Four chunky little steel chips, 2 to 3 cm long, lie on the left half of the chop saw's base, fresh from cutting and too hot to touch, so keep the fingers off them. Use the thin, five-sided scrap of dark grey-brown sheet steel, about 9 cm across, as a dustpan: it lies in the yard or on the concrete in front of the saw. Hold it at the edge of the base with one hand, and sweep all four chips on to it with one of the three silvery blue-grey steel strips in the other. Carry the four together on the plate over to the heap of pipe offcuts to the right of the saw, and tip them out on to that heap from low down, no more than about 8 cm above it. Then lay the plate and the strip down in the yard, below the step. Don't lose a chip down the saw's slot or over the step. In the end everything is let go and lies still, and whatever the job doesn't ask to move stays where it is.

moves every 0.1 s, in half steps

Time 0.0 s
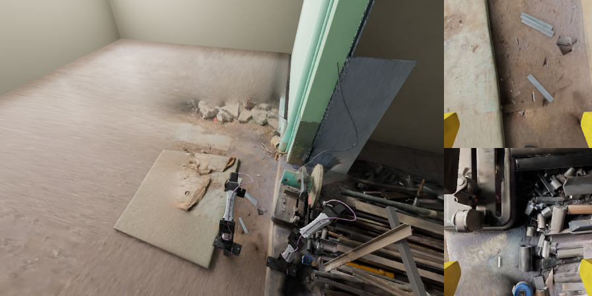C543 R664827427514589543593502464094 L523825480520587545593498463094

R488500503512488497500 L505512496505494498495
R476502506523478492500 L509522491514488496495
R447500513533470490500 L518544481519484494491
R426486520542466486500 L524546480525480493494
R433474526539468485500 L519532494525480493500
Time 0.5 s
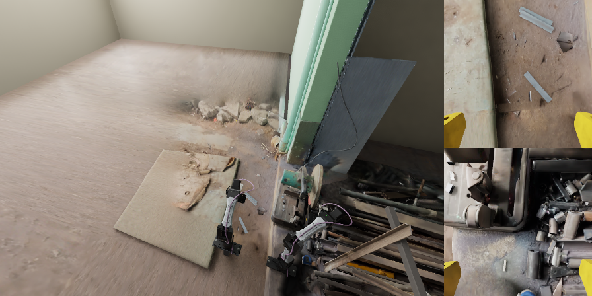C543 R656832426511584553596504474094 L526835473519586548594499466084

R433474530538470487500 L521534502525478493494
R431482536537470490500 L520542506525476493494
R421494534535468495500 L524556496525478491500
R411492536535466495500 L522556495525476491494
R412488538537466494500 L522552499528474489494
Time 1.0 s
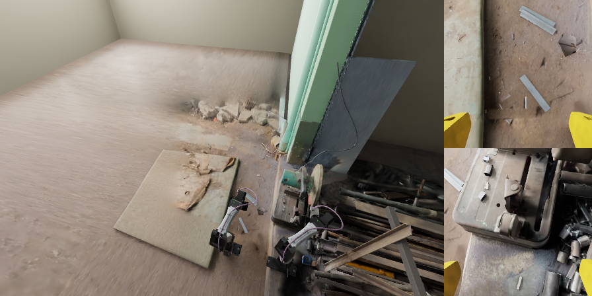C543 R642833430504574568599503490094 L531850468516581556596500473075

R412490538538466496500 L521550502529474491500
R413492537536466497500 L521552502527472492494
R413494537535466500500 L519552503526470490494
R415494536533468500500 L519552503526470490500
R416496538532468503500 L516554502526468490494
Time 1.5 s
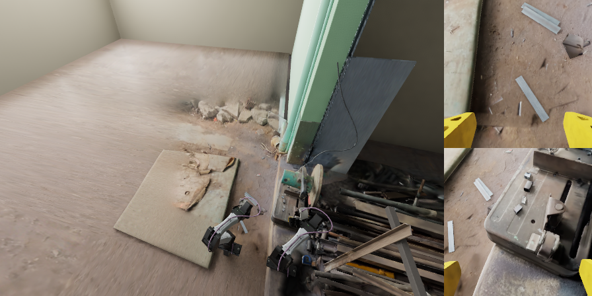C543 R626836435491562578599502510094 L537866463511576565598503480066

R416496538531468506500 L516552502528468489494
R421498538531468506500 L516552502528468489500
R422500537527466507500 L514556502526468488494
R423502539527466506500 L513560501526468488494
R423502539525466506500 L515560500526468488500
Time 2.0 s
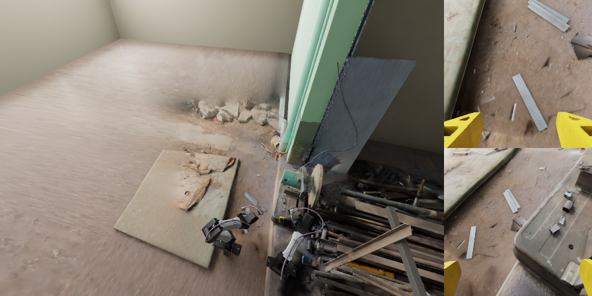C543 R610841441472552581595503531094 L540882459503569572600505491057

R423506539522466505500 L518558501527468488494
R426506540520464504500 L518558501527468488494
R431506542518464505500 L518558501527470486500
R434512543512464503500 L518558501526470484494
R435520545510464502500 L517560499526470484494
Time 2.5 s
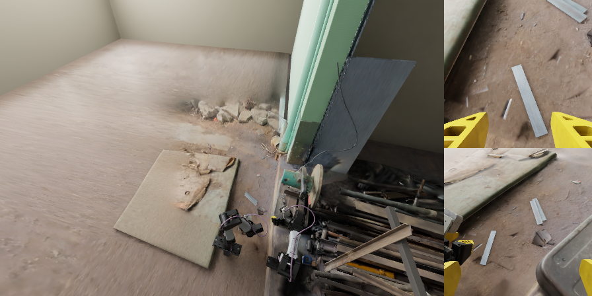C543 R596847448453547574585503552094 L544899456491563577600508505047

R436524542506464499500 L517562499524472485500
R440528542505464498500 L523560498524474485500
R444528545504464494500 L527560501524474485500
R446528546503464492500 L524562500523476487500
R451526551503464488500 L513562501522474490500
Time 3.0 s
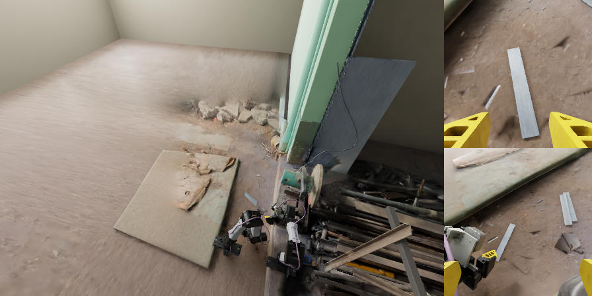C543 R585860455438553558572508569094 L548916454482558580598504519045

R456522557506464484500 L504558500519476494500
R462522557506466484500 L498548501518478496500
R468534556503468481500 L489532500516482502500
R472544554499468478500 L480518500514484507500
R476546548496470477500 L477508502512488512500
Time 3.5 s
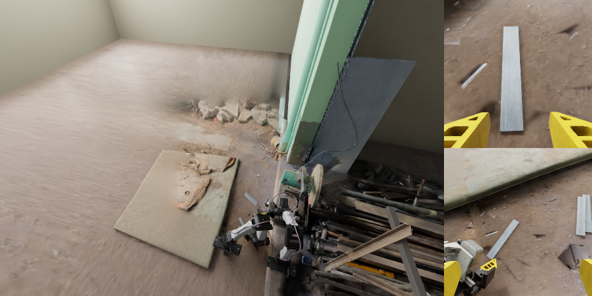C543 R578869467433561543556504582094 L552927454475555580595495532045

R480552544494470476500 L473498503511494515500
R484558542493470475500 L470492502509498516500
R488556541491472475500 L470486502507500516500
R491562539490472474500 L472488502506502517500
R495566537489472472500 L472488502506502517500
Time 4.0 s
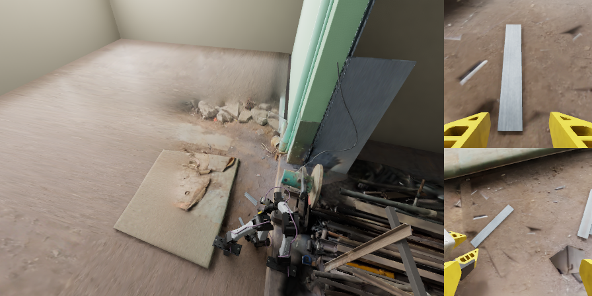C543 R576881478437573528542501591094 L552928454474554580593494535045

R498564534489474472500 L472488502506502519500
R503568531489474470500 L474490501506502517500
R507570530486472469500 L480492500504502514500
R508566527487474471500 L489494500501500508500
R512570526487474471500 L496496500
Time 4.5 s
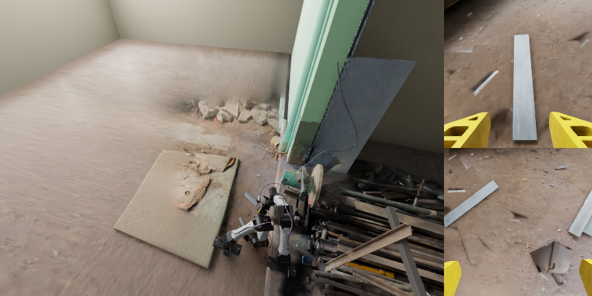C543 R578894489448584517529498596094 L548927454470550582594500534045

R515574519486474469500
R516570521486474469500
R518574520488474468500 L504502500
R522574519487474466500 L504502500
R522572514488476468500 L504502500
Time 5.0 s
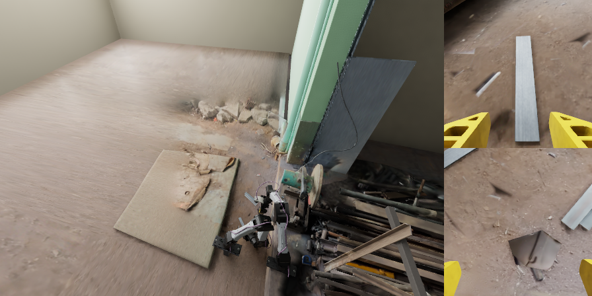C543 R581908498464593509515496599094 L548926454470549582594501534045

R525574513487476466500
R526574508487476466500
R526570508488476468500
R517552494487482475500
R514544487487482477500
